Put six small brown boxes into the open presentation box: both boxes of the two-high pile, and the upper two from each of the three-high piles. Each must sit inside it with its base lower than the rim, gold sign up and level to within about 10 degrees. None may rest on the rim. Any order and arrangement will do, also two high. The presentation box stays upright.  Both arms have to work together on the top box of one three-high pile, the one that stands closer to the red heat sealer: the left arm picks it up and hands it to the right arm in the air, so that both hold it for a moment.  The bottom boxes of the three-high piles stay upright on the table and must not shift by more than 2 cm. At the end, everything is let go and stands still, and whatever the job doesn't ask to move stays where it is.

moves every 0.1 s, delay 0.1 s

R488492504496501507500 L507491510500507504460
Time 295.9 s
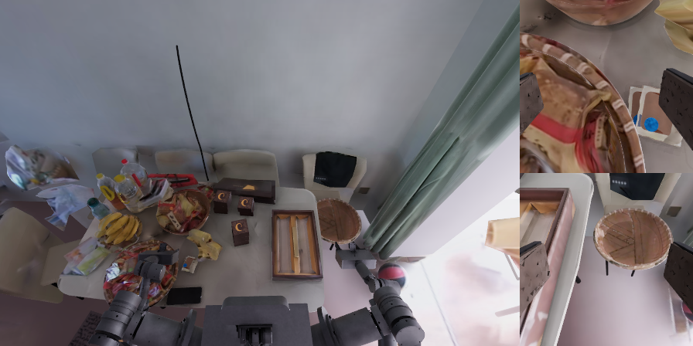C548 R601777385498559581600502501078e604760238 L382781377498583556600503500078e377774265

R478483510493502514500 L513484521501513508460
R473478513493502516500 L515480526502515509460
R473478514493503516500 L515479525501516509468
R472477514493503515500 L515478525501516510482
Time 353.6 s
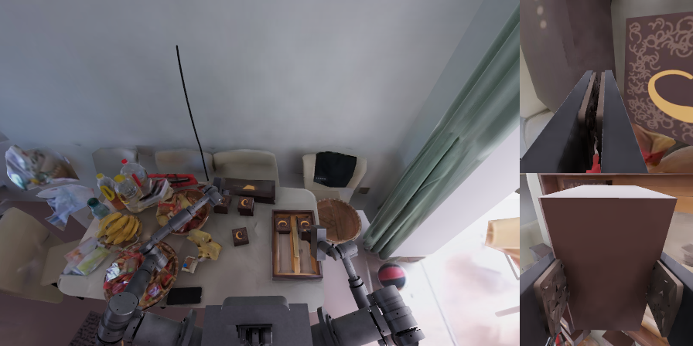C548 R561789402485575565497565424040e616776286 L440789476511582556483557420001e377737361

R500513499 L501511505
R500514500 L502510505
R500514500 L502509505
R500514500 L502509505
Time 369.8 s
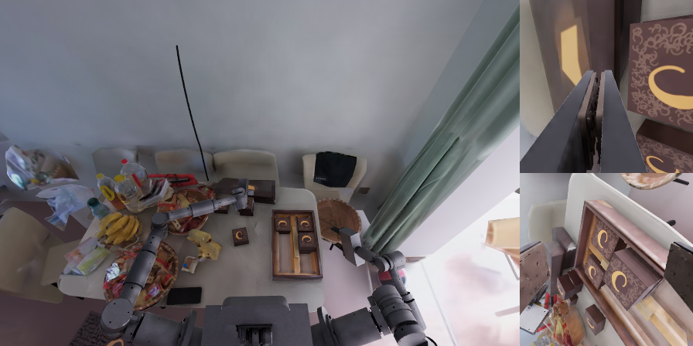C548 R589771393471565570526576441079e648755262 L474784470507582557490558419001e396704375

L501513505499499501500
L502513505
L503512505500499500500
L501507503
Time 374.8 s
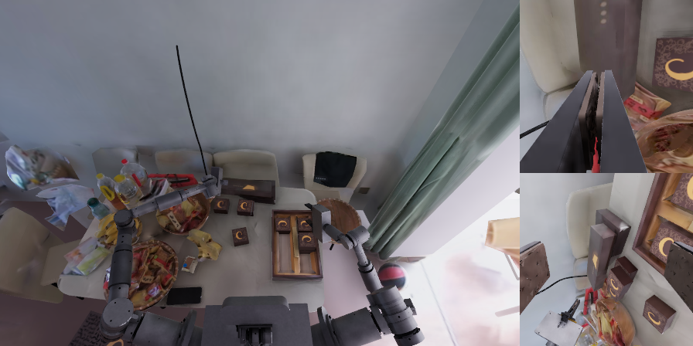C548 R554752417470554578506583445079e625771310 L439764473505582557492557418001e365694371

R462539550500511508500e470506518
R451545547502509507500e467504520
R442547541504507504500e465503520
R432547532506503501500e463501520
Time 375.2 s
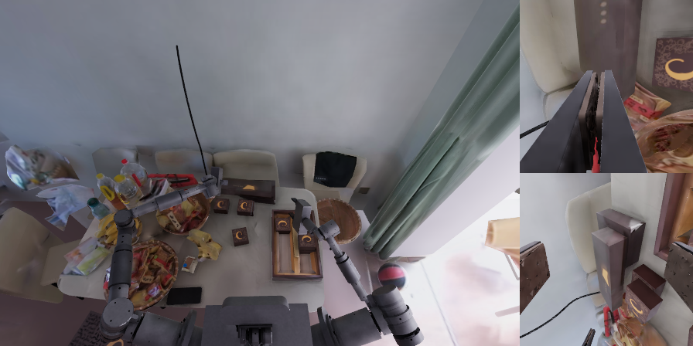C548 R536770437476550583487583446079e612773318 L439764473505582557492557418001e365694371

R426543523508499500500e464499518
R424540513510495498500e466498517
R427535504510493497500e468497514
R431529497509491497500e472496513
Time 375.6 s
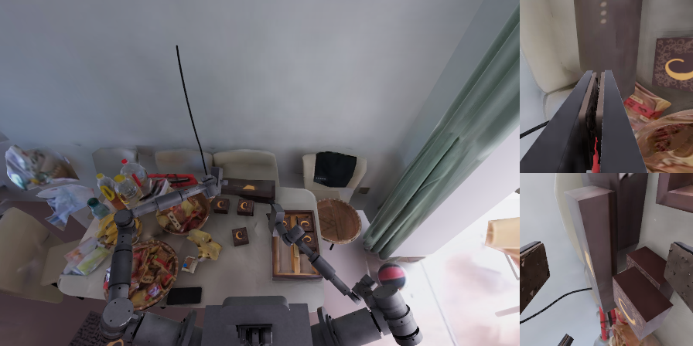C548 R505788445474540588487589456079e598773325 L439764473505582557492557418001e365694371

R442523494508490497500e477496510
R457517493506491497500e483497507
R475510494503495498500e490498504
R490503497e496499502
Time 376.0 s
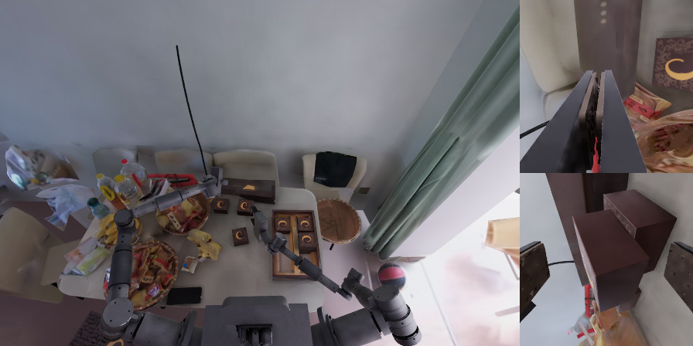C548 R484798443465532588496593465079e589772328 L439764473505582557492557418001e365694371

R498500500
hold
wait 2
R497502505
R494503510
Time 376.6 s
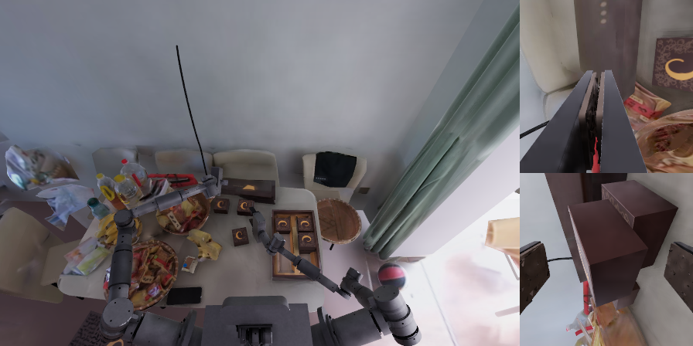C548 R482798443464531588496594465079e587771329 L439764473505582557492557418001e365694371

R493504511501499500500e484501493
R495502508e484504486
R495502507
R496505510
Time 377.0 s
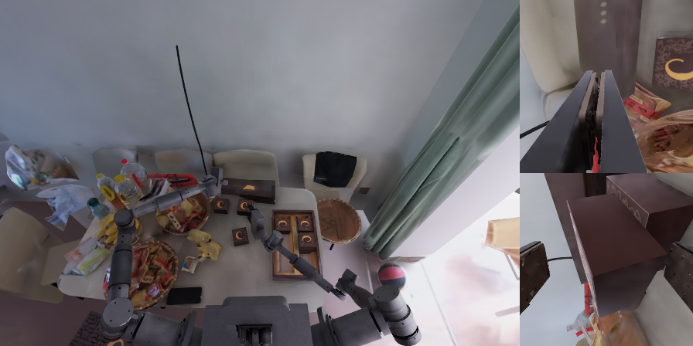C548 R479799447463530588496594466079e582771328 L439764473505582557492557418001e365694371

R495504512e482498496
R494503512e479499493
R497503506
R499494501
